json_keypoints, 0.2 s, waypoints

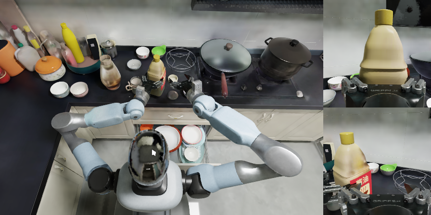R 554 -129 239, 89 35 -30, 37 -93 0, 96. L 607 -11 205, 94 -35 -6, -35 -94 -1, 86. Camera -157 -27 980, 55 -2 -83, 1 -100 3
{"right": {"points": [447.8, -172.0, 274.4, 532.7, -75.7, 238.8, 575.7, -183.3, 238.7]}, "left": {"points": [494.4, 30.2, 212.9, 588.4, -61.0, 204.9, 625.1, 38.6, 206.1]}}

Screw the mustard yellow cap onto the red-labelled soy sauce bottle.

{"right": {"points": [444.5, -168.0, 247.0, 535.4, -77.8, 209.9, 571.0, -188.5, 210.4]}, "left": {"points": [519.5, 33.5, 230.9, 621.1, -38.5, 228.2, 643.7, 24.1, 228.4]}}
